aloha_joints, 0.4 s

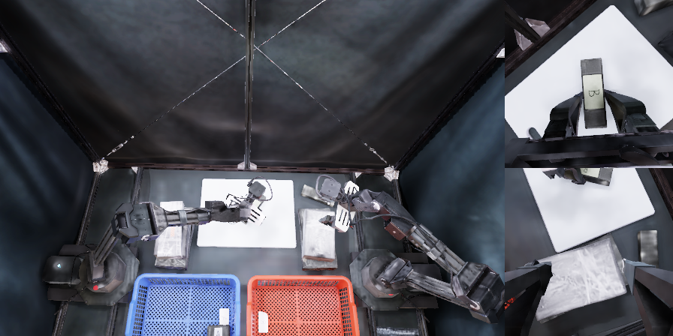R joints -47 -35 36 12 62 -27, 171 -251 238, 18 44 -88, 93 -38 0, 60. L joints 21 33 1 32 35 -58, 249 -19 20, 42 -29 -86, -58 -82 -1, 41. Camera -211 -1 1255, 46 -2 -89, 1 -100 3
[0.369, 0.575, 0.011, 0.561, 0.604, -1.008, 0.69, -0.820, -0.617, 0.629, 0.214, 1.089, -0.470, 1.00]

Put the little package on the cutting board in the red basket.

[0.366, 0.553, 0.000, 0.540, 0.620, -0.988, 0.00, -0.820, -0.617, 0.629, 0.214, 1.089, -0.470, 1.00]
